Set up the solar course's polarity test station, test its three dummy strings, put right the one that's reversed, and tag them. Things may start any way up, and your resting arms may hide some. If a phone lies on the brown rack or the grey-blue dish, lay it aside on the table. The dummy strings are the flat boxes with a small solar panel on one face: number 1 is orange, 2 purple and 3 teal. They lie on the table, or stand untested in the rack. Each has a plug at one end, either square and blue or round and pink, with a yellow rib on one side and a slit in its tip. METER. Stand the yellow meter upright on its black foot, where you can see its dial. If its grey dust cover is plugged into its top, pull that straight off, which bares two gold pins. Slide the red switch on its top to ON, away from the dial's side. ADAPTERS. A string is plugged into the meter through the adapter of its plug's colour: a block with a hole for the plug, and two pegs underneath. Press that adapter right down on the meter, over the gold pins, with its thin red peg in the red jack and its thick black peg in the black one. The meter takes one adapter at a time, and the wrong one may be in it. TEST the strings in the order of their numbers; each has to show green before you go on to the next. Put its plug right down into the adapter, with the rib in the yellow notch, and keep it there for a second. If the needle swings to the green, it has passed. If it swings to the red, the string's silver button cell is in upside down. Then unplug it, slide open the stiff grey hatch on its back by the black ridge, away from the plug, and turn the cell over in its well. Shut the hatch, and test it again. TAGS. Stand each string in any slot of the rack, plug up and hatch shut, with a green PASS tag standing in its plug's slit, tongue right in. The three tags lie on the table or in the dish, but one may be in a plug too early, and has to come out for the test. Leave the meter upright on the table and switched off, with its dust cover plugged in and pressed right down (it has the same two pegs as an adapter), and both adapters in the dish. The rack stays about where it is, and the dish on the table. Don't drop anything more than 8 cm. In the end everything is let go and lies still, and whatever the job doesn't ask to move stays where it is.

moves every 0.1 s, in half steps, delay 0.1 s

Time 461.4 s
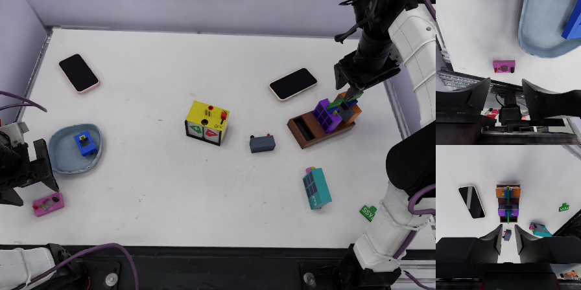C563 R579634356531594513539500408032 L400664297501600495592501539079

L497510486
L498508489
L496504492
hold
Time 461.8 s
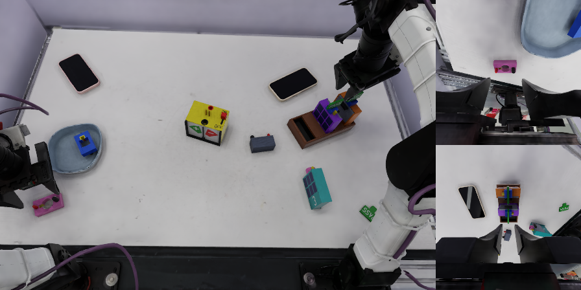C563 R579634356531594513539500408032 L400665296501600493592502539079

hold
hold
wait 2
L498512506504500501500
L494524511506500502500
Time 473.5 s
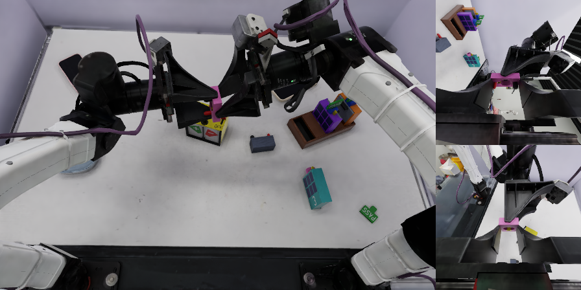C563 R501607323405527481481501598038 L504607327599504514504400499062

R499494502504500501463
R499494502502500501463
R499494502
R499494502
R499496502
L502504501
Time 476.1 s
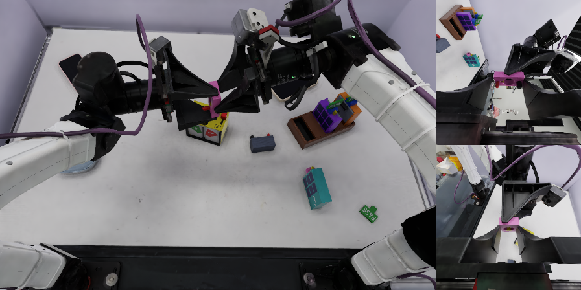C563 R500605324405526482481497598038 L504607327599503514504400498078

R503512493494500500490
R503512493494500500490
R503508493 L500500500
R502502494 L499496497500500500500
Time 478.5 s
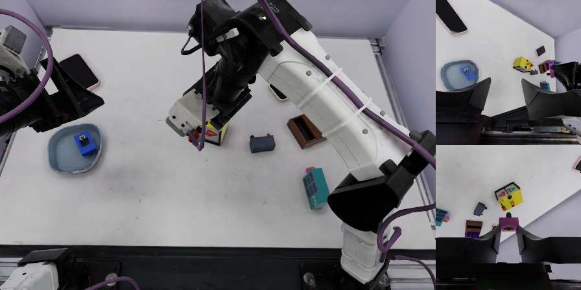C563 R505624338477596514422473557038 L438617332529559575589455501078

R475598574531454428490 L482472497507494509500
R474602559523468451490 L487468501508496507500
R503582531511482464490 L489468502509496505500
R516562519508488473490 L489466502511496506500
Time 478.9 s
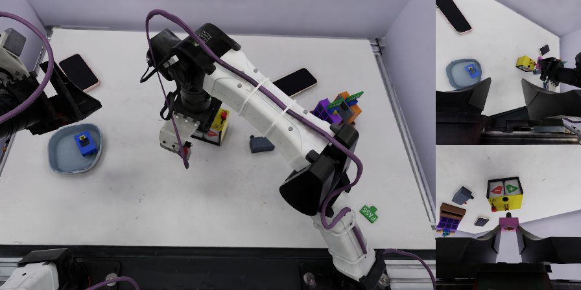C563 R498638346499597522407491537038 L437618332527561575591458502078

R520540516507492477490 L490470503509496504500
R520520516507494481490 L494482500506498502500
R515496518509494486490 L496490500
R515496516509494486490
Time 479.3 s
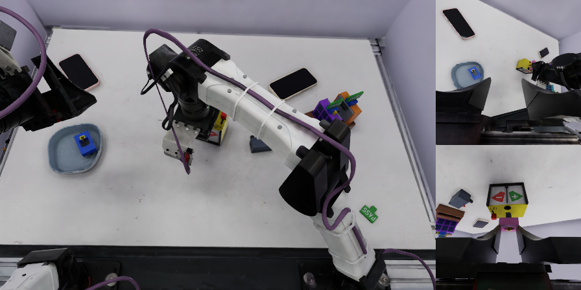C563 R498645347504598521406496535038 L436614332524558577591459502078

R517496513509496486490
R517496513507496486490
R517496511507496486490
R514498507504498489490
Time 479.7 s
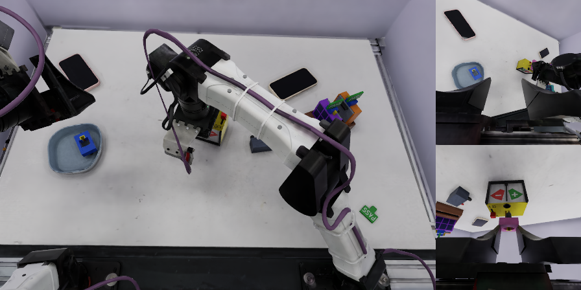C563 R499644348505597524406497534038 L435614332524558578591459502078

R509500504503498493490
R506502500
R503504499
R503504497
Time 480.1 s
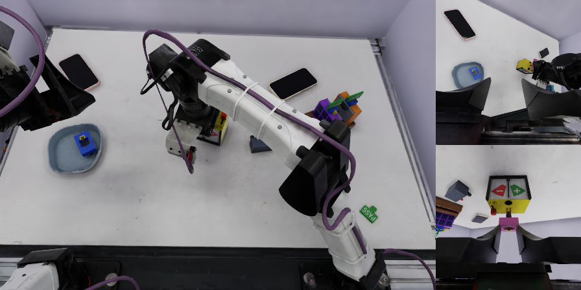C563 R500643349508596527405499532038 L435614332524558578591459502078

R501504496
R501504496
R501504498
R501504498
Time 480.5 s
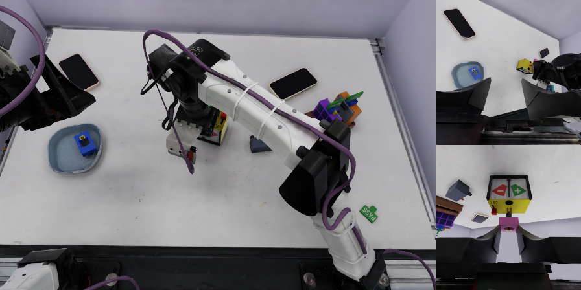C563 R500643349508596527405499532038 L435614332524559577591459502078

R499504497
R499504497
R499504497
R497510503
R493514508499500504490
R493520508
R491526507
R490532503
R490532503
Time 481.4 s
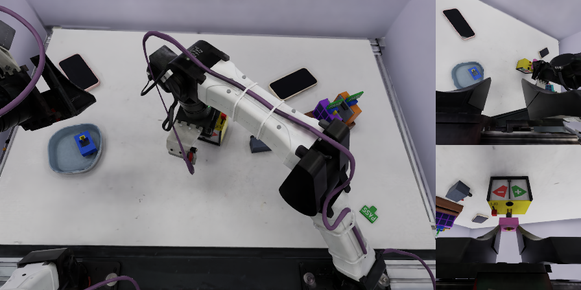C563 R500645349509596526405500532038 L436614332525559577591459502078

R492528504
R493524502499500502490
R492512504
R492504504
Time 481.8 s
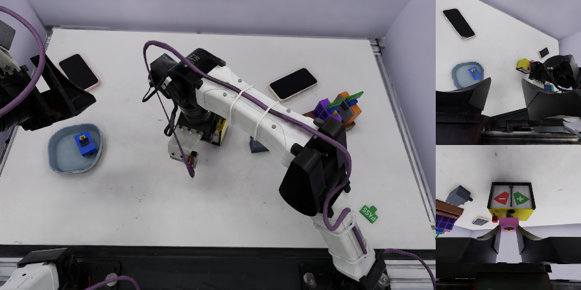C563 R501649348511596525405502532038 L436614332525559577591459502078

R492502504
R492502504
R492502504
R492502504
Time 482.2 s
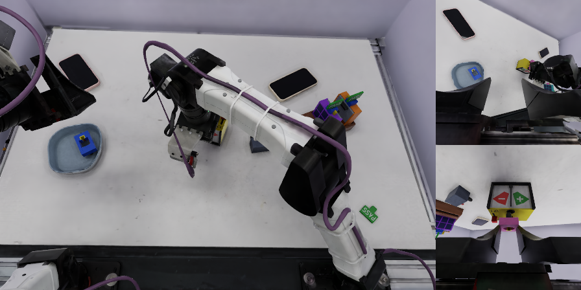C563 R500649349510596525405502532038 L436614332525559577591459502078

R493502502
R496502500
R496502499
hold
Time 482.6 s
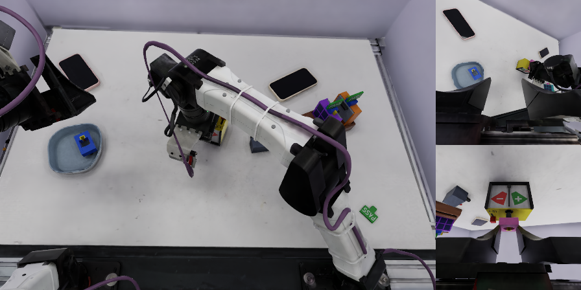C563 R500650349509596525405501532038 L436614332525559577591459502078

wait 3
R501498503
R502498505501500503490
R502498505
R500498504
R503494503
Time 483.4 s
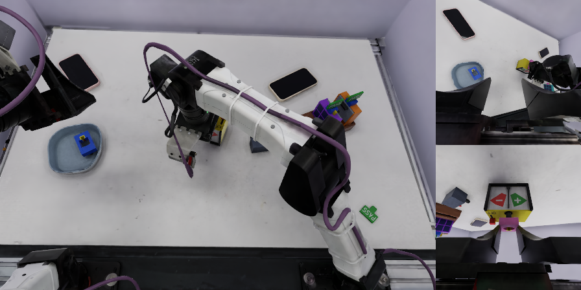C563 R499651349509596525405500532038 L436614332525559577591459502078

R503492503
R503492503
R503492503
R503492503
R503492503
R503492503
R503492503
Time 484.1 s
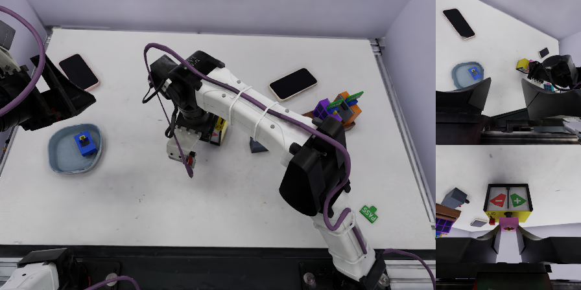C563 R499651349508596525405500532038 L436614332525559577591459502078

R501490503
R502490501
R500492500
R500494500
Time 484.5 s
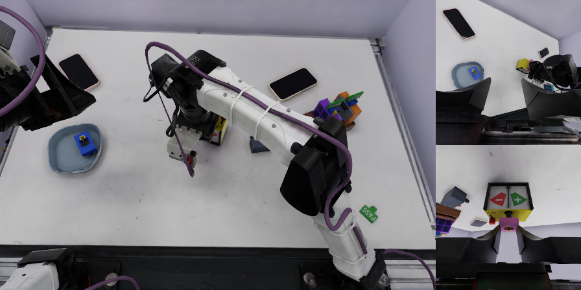C563 R499650349508596525405499532038 L436614332525559577591459502078

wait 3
R499504502
R497510503501500503490
R499514504499500502490
R501518503
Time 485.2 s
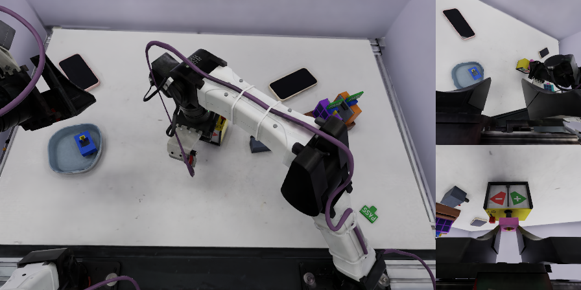C563 R499650349507596526405499532038 L436614332525559577591459502078

R501514503
R500512500
R497504501
hold
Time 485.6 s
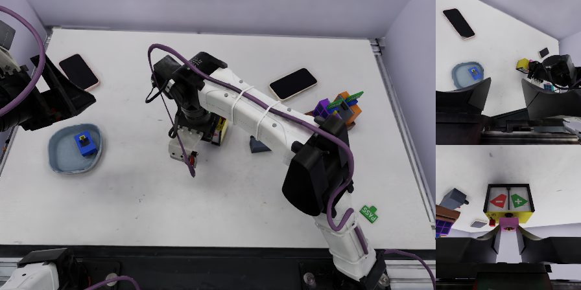C563 R500652350507597525405499532038 L436614332525559577591459502078

hold
hold
R497506501
R495510502
R498514499
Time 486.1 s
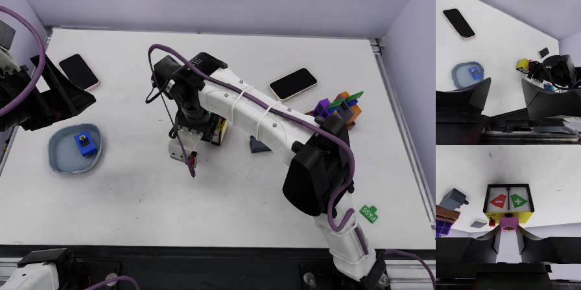C563 R500652350507597525405499532038 L436614332525559577591459502078

R500518496
R499516497
R499510497
R499512497
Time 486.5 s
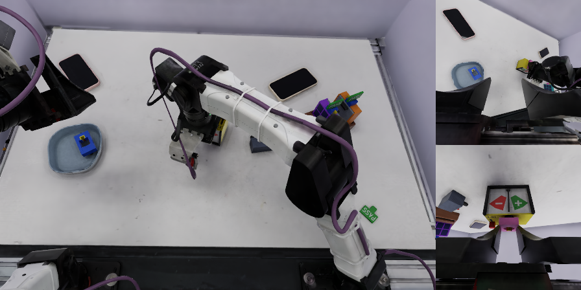C563 R500653349506596526405498532038 L436614332525559577591459502078

R499512497
R499510497
R499510497
R499510497
R499510497
R499510497
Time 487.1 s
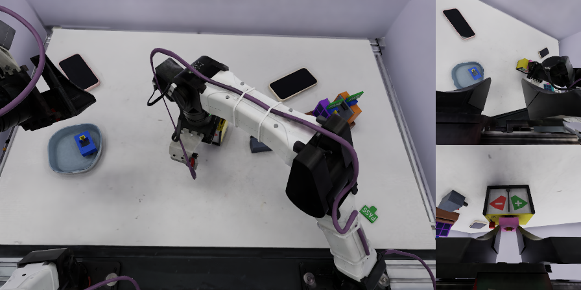C563 R500653349506596526405497532038 L436614332525559577591459502078

R501508498
R499508497
R501508498
R501506498
R501506498
R500506500
R500506500
R502506501
R500506500
R500506500
R501504498
R500504500
R500504500
R501510498
R500512496
R500510496
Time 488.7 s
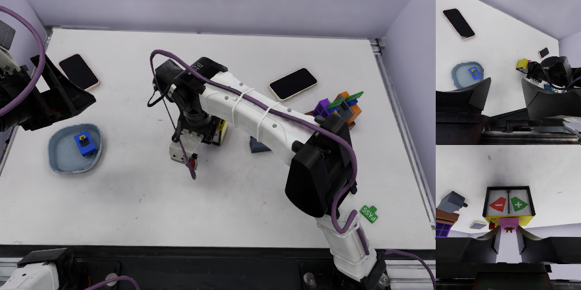C563 R500654349506596526405498532038 L436614332525559577591459502078

R501510496
R503510497
R503510497
R501510496
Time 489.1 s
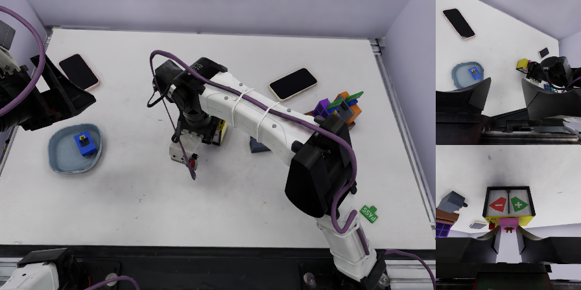C563 R500654349507596526405498532038 L436614332525559577591459502078

R501510496
R500508496
R501508496
R501510496
R501510496
R500508496
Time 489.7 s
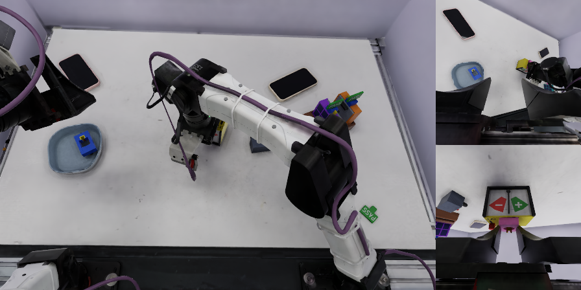C563 R500654349507596527405498532038 L436614332525559577591459502078

R500510496
R500508496
R500504496
R501498496
R501498496496500499514
R501498496496500499513
R500498496498500499513
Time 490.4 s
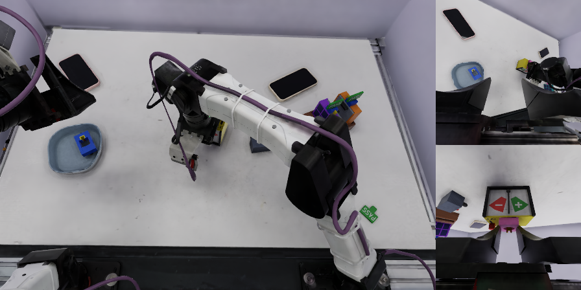C563 R500654349507596527405498532043 L436614332525559577591459502078

R499494497
R499488497
R500490500
R500490500
R500490500
R498490499
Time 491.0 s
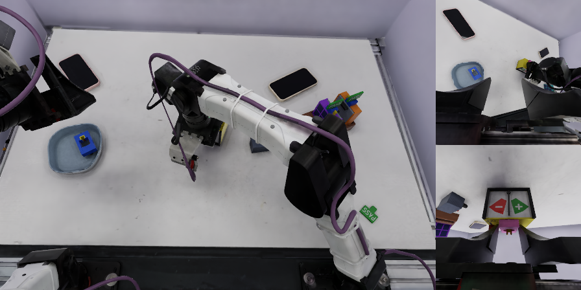C563 R500655349507596526405499532050 L436614332525559577591459502078

R501490496498502499500
R504492495499502497500
R509478493497502497500
R512470485496502494500
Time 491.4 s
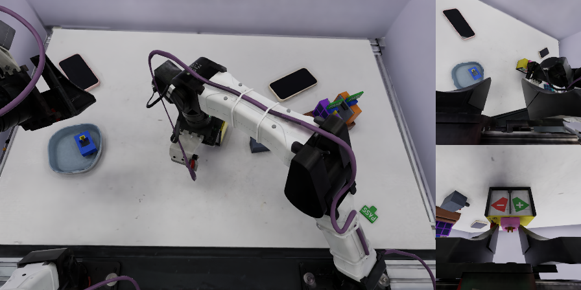C563 R501654348508596525405500532050 L436614332525559577591459502078

R509446486
R505432487499504497500
R527428485499516502500
R550432480500528506500
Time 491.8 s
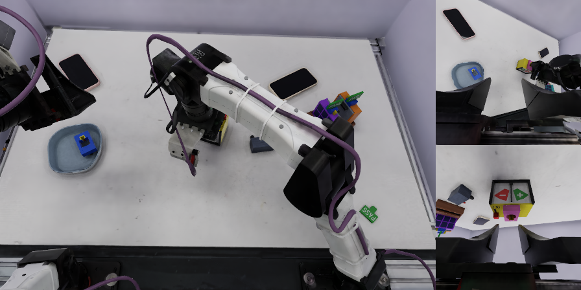C563 R501644348508597525406499533050 L436614332525559577591459502078

R600440467495546507500
R637424459498562512500
R674414456498580516500
R687414457502592518500
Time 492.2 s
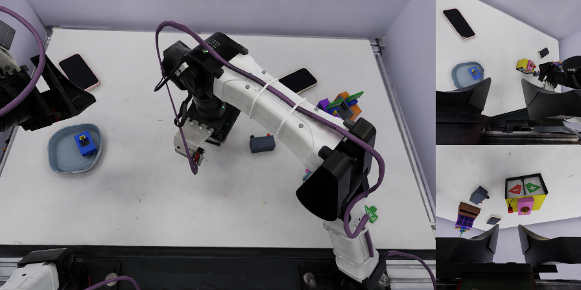C563 R513638342511597520414499551050 L436614332525559577591459502078

R685436450500602517500
R677458443495606513500
R664476438493612512500
R654482438495616513500
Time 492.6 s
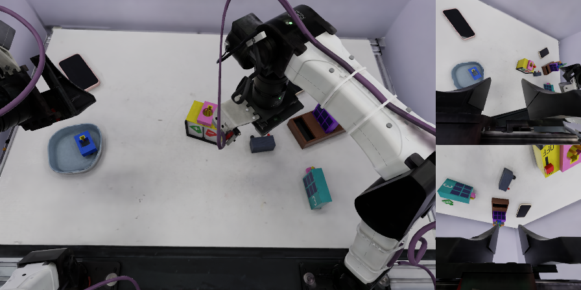C563 R541627335512598514448494585050 L436614332525559577591459502078

R635490435496620511500
R620494436498622512500
R597504436498622510500
R582514435496622509500
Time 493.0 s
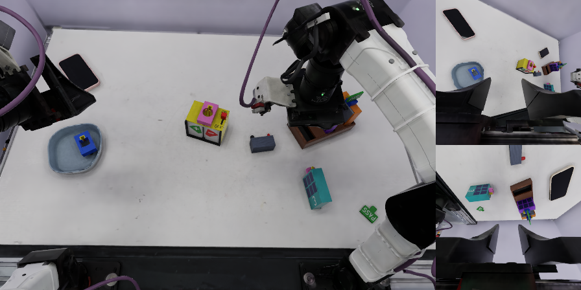C563 R561626328512599505504495600050 L436614332525559577591459502078

R560524437497624507500
R544530440498624506500
R520540446500626504500
R503548452502626505500
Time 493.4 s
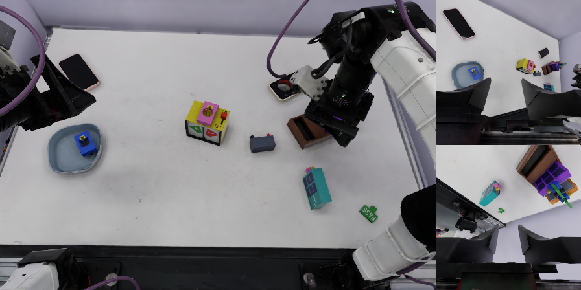C563 R570629319511599494559498581050 L436614332525559577591459502078

R481562461505622504500
R465574468507618503500
R457582473506596502500
R453586478506576500500
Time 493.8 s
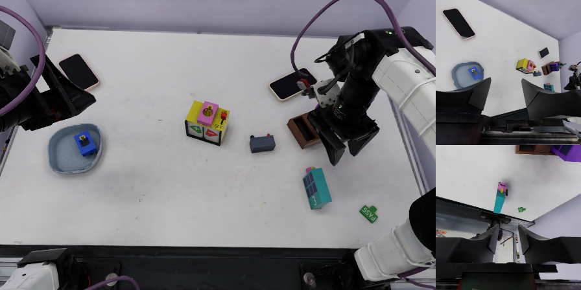C563 R568639311506599485592500538050 L436614332525559577591459502078

R465572485504548500500
R477556487504526500500
R486532497508512501500
R491518501508506501500
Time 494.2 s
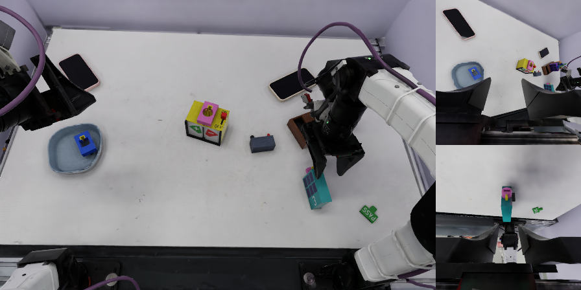C563 R564649307504598480599499515050 L436614332525559577591459502078

R494508504508502501500
R496504505508502501500
R497502503508500501500
R497502501508500501500
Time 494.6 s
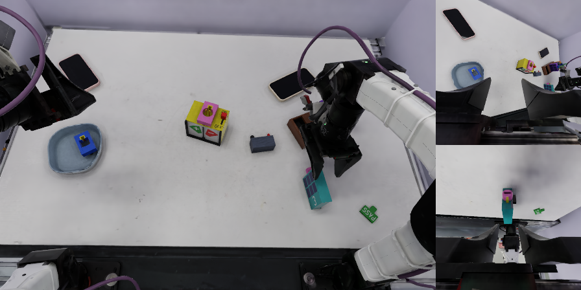C563 R563651307503598481599499513050 L436614332525559577591459502078

R497502501506500502500
hold
hold
hold
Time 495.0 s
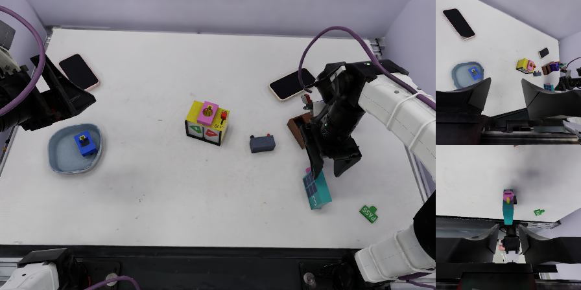C563 R563651307503599484599499513050 L436614332525559577591459502078

hold
hold
hold
R499518502502500501500
R497536507
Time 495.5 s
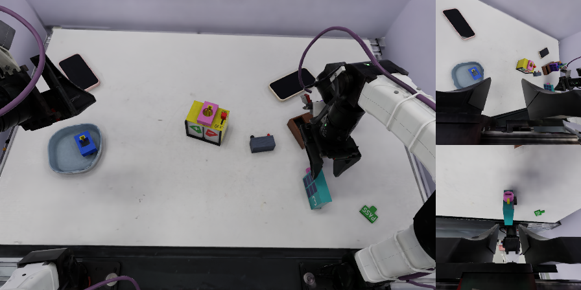C563 R563651307502599484599500513050 L436614332525559577591459502078

R499550504
R499554504502500501500
R499550497498500499500
R500544494494500500500
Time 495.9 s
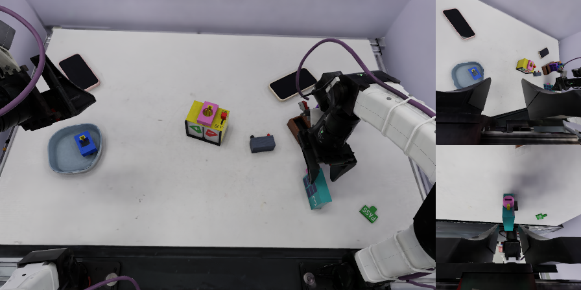C563 R563657306502599484599500513050 L436614332525559577591459502078

R499530497
R500520500
R499512502
R499510502
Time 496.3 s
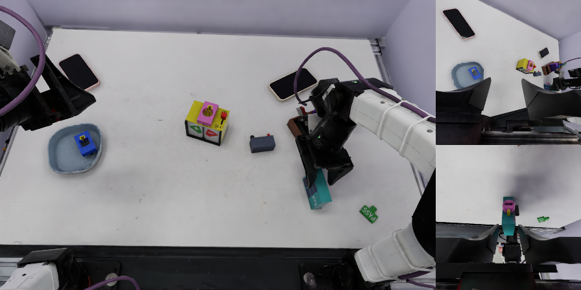C563 R563660305502599483599500513050 L436614332525559577591459502078

R500510500496498499460
R500510500496500499460
R500508500496500499461
R500506500498500499476
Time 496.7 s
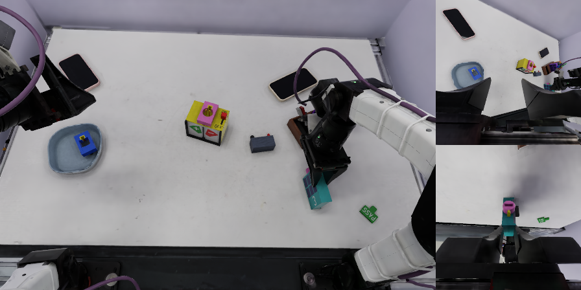C563 R563661306502598483599500513025 L436614332525559577591459502078

R500506500498500499475
R500506500498500499475
R500506500
R500506500
R500506500
R500506500
R500506500
R500506500
R500506500
R500506500
R500506500
R500506500
R500506500
R500506500
R500506500
R500506500
R500506500
R500506500
R500506500
R502488490494500500490 L521502491494516504500
R503468482490500498490 L540502483489532507500
R497446484492504499490 L577490482484558509510
R492424486494510500490 L608482481479578511510
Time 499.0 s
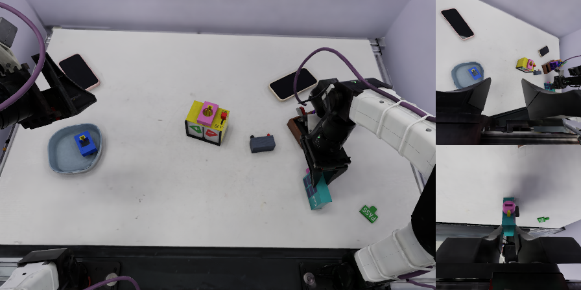C563 R563660305502598481599500513026 L437613332528560575592461498079

R463398514512524507490 L637474487479594511515
R436382534527538514490 L654472489479600509508
R401370559545550528490 L658482501485594507506
R378360576558560539490 L656492511487584506500
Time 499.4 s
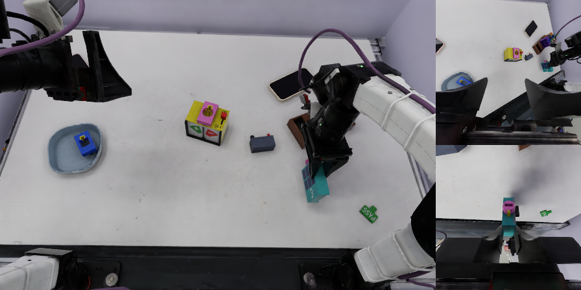C563 R558650309498599487600502503026 L458606335552566554585464462094

R361360587561562553490 L631512510490564505500
R351362596563562564490 L610524507490548503500
R346362604561558576490 L573532493490530503500
R341356611561552587490 L552530487491518501500
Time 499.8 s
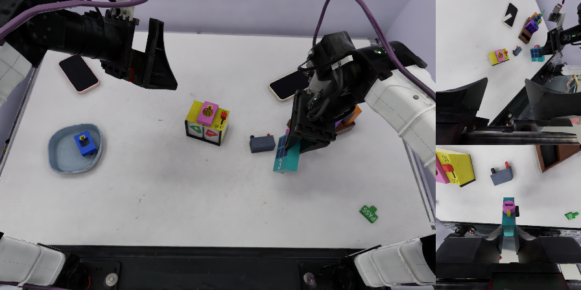C563 R539635320479597514595523480026 L478607340564569534571464439095

R336346612558544596490 L529518485494512500500
R335338609556536602490 L518510487496508499500
R345350594544526600490 L512508490496506499500
R356360583536516597490 L510508491496506499500
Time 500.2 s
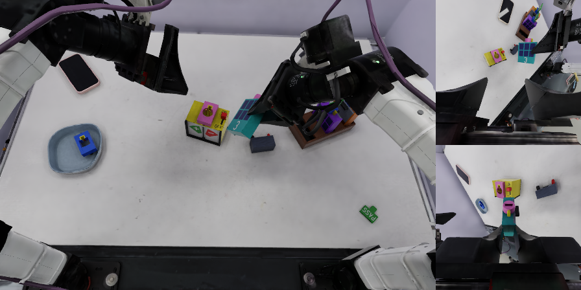C563 R518621333453578540574560470026 L482609339564570530569464437095

R378378570530508586490 L510508491496506499500
R394398561526502574490 L510508491496506499500
R421428545518500554490 L510508491496506499500
R442446534516498538490 L510508491496506499500
